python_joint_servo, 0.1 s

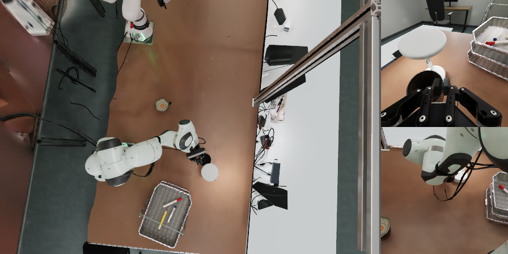R joints 3 16 18 -127 -71 121 136, 570 29 149, 35 -70 -62, -90 -44 0, 6. Camera 498 129 1531, -1 10 -100, 99 11 0
arm.servo_j([0.046, 0.271, 0.314, -2.222, -1.241, 2.111, 2.369])
arm.gripper.move(0.006)

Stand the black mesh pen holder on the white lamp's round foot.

arm.servo_j([0.015, 0.286, 0.280, -2.203, -1.278, 2.154, 2.345])
arm.gripper.move(0.000)
